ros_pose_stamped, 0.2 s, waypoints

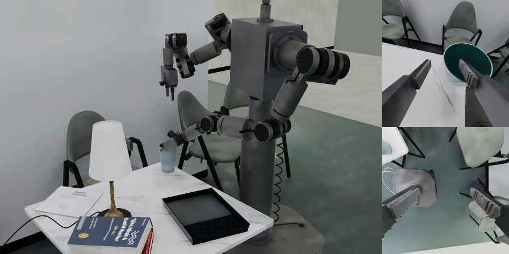R 292 -436 270, -3 1 -100, 2 -100 -1, 78. L 422 -90 135, 40 -71 -58, -84 -53 7, 43. Camera 941 1681 905, -32 -88 -34, -94 34 0
right_pose: {position: {x: 0.2919, y: -0.4355, z: 0.2699}, orientation: {x: -1.000, y: -0.008, z: 0.013, w: 0.006}}
right_gripper: {position: 0.0776}
left_pose: {position: {x: 0.4223, y: -0.0900, z: 0.1346}, orientation: {x: 0.786, y: -0.412, z: 0.387, w: 0.250}}
left_gripper: {position: 0.0434}

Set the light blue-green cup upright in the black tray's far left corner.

right_pose: {position: {x: 0.2918, y: -0.4354, z: 0.2697}, orientation: {x: -1.000, y: -0.007, z: 0.013, w: 0.006}}
left_pose: {position: {x: 0.4330, y: -0.1083, z: 0.1200}, orientation: {x: 0.787, y: -0.408, z: 0.388, w: 0.252}}
left_gripper: {position: 0.0420}
